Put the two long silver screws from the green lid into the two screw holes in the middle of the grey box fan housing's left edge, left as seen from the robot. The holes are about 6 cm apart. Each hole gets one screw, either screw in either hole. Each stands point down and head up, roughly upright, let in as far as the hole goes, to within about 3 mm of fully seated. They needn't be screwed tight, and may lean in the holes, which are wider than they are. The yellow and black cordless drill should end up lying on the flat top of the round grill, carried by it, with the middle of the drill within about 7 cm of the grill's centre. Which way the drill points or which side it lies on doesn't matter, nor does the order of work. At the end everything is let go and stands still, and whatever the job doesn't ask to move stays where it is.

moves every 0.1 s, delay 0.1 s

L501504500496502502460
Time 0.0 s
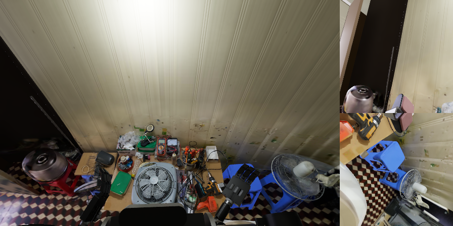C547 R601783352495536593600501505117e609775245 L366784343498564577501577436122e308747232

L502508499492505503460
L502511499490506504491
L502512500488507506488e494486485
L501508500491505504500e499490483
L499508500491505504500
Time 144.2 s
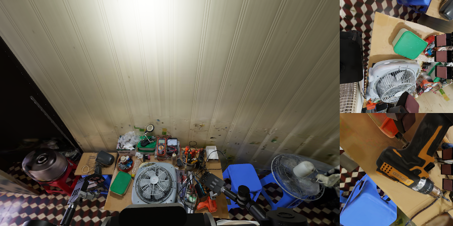C547 R578865370433572482515536592095e641766279 L372806353586485549527431433084e335758217

R499502500
R499503500
R499503500
R500500500
R500500500
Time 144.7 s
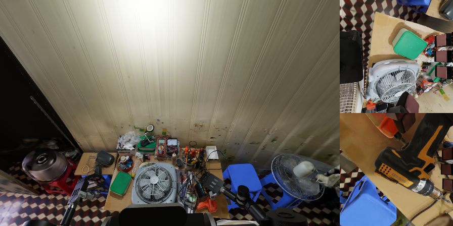C547 R577866370433572482514536592095e640767279 L372806353586485549527431433084e335758217

hold
hold
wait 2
R499501501
R499501501
R498500502
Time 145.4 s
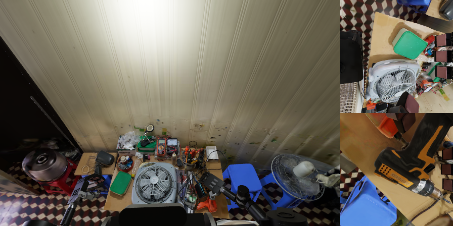C547 R577866371433572482515536592095e640767280 L372806353586485549527431433084e335758217

R498500502
R499501501
R500500500
hold
hold
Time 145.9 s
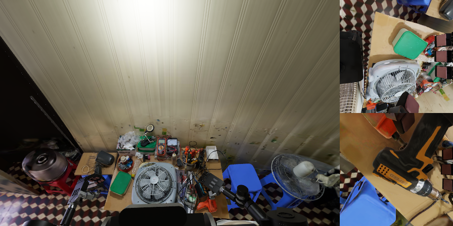C547 R576866371433572482514536592095e639767280 L372806353586485549527431433084e335758217

hold
R501501500
R501502500
R501502500
R500500500
R500500500
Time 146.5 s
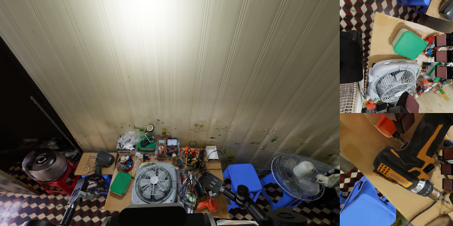C547 R577867371433572482515536592095e639767280 L372806353586485549527431433084e335758217

hold
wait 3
R500500500500500500487
R500500500500500500487
hold
hold
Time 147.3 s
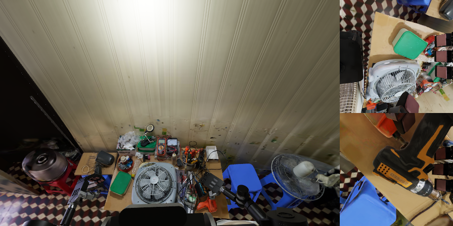C547 R577867371433572482514536592083e639767280 L372806353586485549527431433084e335758217

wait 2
R500501500
R500502500
R500502500
R500502500
R500500500
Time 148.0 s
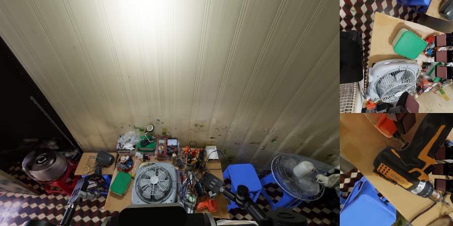C547 R577868371433572482514536592082e638767280 L372806353586485549527431433084e335758217

R500500500
hold
hold
hold
R500500500500500500488
R500500500500500500488
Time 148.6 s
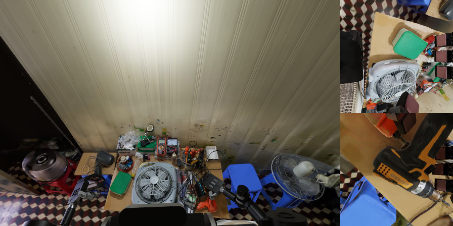C547 R577868371433572482514536592070e638768280 L372806353586485549527431433084e335758217

hold
hold
hold
hold
R500500500500500500490
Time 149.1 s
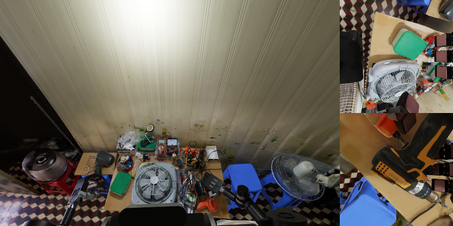C547 R577868371433572482514536592071e638768280 L372806353586485549527431433084e335758217

R500500500500500500490
hold
hold
hold
R500500500500500500492
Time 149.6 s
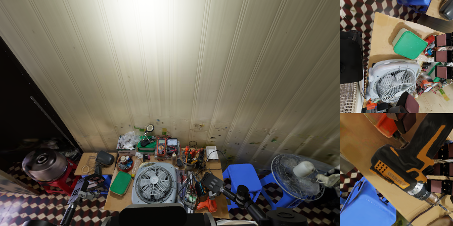C547 R577868371433572482514536592061e638767280 L372806353586485549527431433084e335758217

R500500500500500500492
R500499500
hold
hold
R500500500500500500493
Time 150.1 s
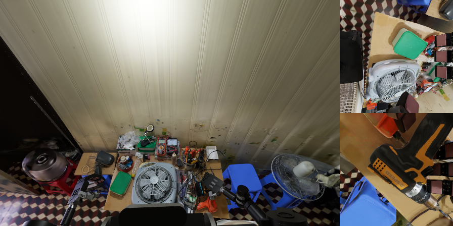C547 R577867371433572482514536592053e639767280 L372806353586485549527431433084e335758217

R500500500500500500492
hold
hold
hold
hold
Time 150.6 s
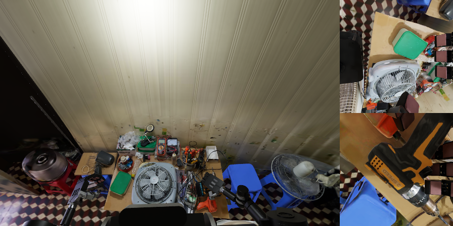C547 R577867371433572482514536592045e639767280 L372806353586485549527431433084e335758217

hold
hold
hold
R500500500500500500494
R500500500500500500494
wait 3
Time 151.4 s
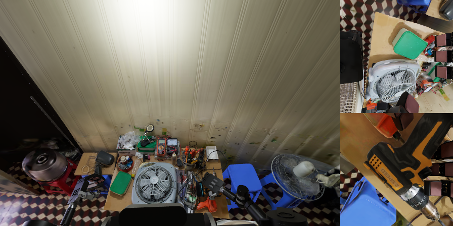C547 R577867371433572482514536592039e639767280 L372806353586485549527431433084e335758217

hold
hold
R500500500500500500493
R500500500500500500493
R501499500
R500499500
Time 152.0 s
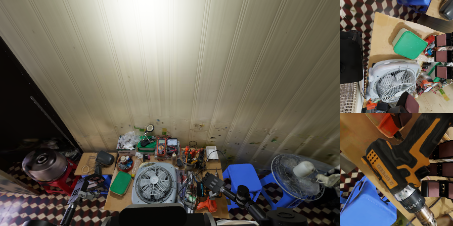C547 R577867371433572482514536592033e640767280 L372806353586485549527431433084e335758217

hold
R500500500
R500500500
hold
hold
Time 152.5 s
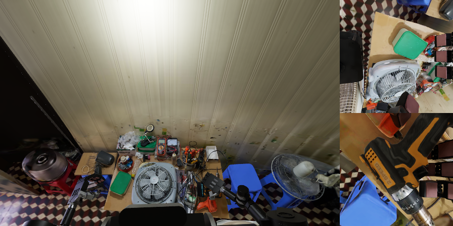C547 R577866371433572482515536592032e640767280 L372806353586485549527431433084e335758217

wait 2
R500497500
R500495500
R500492500
R500490500
R501486501
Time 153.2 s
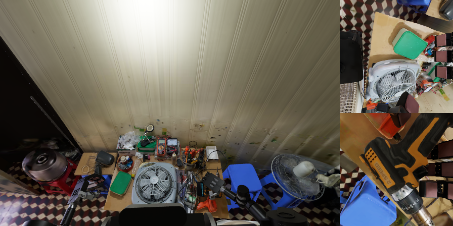C547 R577863371433572482515537592032e643765280 L372806353586485549527431433084e335758217

R501482501
R501489501
R501497501
hold
hold
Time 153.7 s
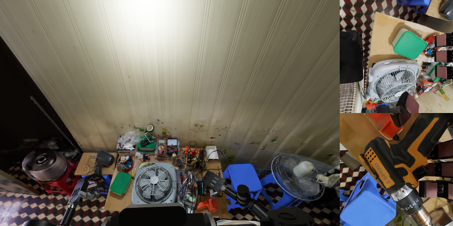C547 R577859371433572482514536592032e650760283 L372806353586485549527431433084e335758217

hold
R498492497
R496484495
R495476493
R494471491500499498500
R495470491e522478510
R494469492
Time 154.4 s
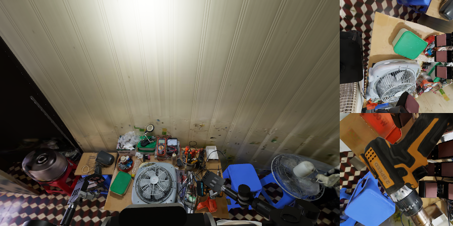C547 R574846366435574483514535593032e659752288 L372806353586485549527431433084e335758217

R492468491
R492468490
R491470490498499500500
R489470492
R484472493499500499500
